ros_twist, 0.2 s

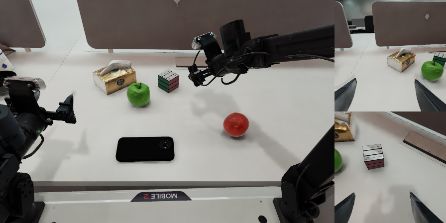R 401 -132 129, 67 37 -65, 53 -85 6, 81. L 249 279 152, 99 -11 -4, -11 -99 -2, 88. Camera -199 1 512, 73 -3 -68, -3 -100 2

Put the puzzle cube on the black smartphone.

right_twist: {linear: {x: 0.157, y: 0.175, z: -0.043}, angular: {x: -0.29, y: 0.62, z: 0.50}}
right_gripper: {position: 0.080}
left_twist: {linear: {x: 0.000, y: 0.000, z: 0.000}, angular: {x: 0.00, y: 0.00, z: 0.00}}
left_gripper: {position: 0.088}
